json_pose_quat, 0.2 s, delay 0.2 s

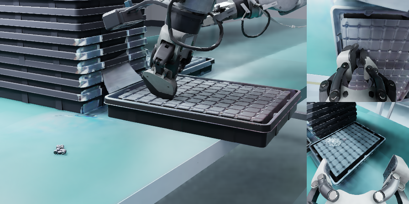R 260 -342 123, 93 26 -24, 27 -96 2, 121. L 319 84 48, 29 -13 -95, -39 -92 0, 4. Camera 288 767 233, 6 -96 -29, -100 -7 0
{"right": {"position": [0.260, -0.342, 0.123], "rotation": [0.079, -0.779, -0.113, -0.611], "gripper": 0.121}, "left": {"position": [0.319, 0.084, 0.048], "rotation": [0.033, 0.967, -0.198, 0.157], "gripper": 0.004}}

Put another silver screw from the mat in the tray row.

{"left": {"position": [0.319, 0.084, 0.047], "gripper": 0.008}}
